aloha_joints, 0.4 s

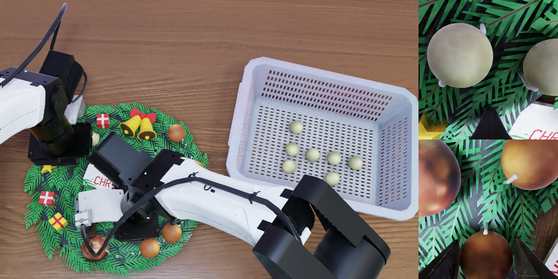R joints 51 104 60 -34 -13 -45, 191 52 43, -5 31 -95, 99 14 0, 40. L joints -16 111 67 -48 6 -16, 311 150 29, -4 -10 -99, 3 -99 10, 0. Camera 4 -7 833, 40 -11 -91, -3 -99 11
[-0.272, 1.935, 1.168, -0.836, 0.104, -0.280, 0.00, 0.885, 1.822, 1.054, -0.590, -0.228, -0.793, 0.41]

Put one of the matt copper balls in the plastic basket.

[-0.269, 1.950, 1.130, -0.782, 0.098, -0.276, 0.00, 0.886, 1.843, 1.053, -0.584, -0.223, -0.789, 0.30]
